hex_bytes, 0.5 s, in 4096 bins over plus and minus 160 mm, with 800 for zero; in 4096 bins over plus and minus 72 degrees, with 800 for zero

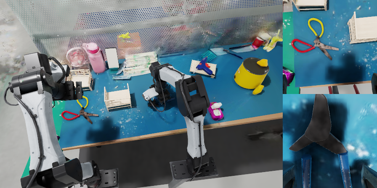R 85 824 530, 0 100 1, -47 -1 88, 77. L -304 542 377, -3 87 48, 100 -1 9, 98. Camera 847, -2 83 56, 100 2 0

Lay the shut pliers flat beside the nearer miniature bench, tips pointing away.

80A808877801804804368800800800800800800000
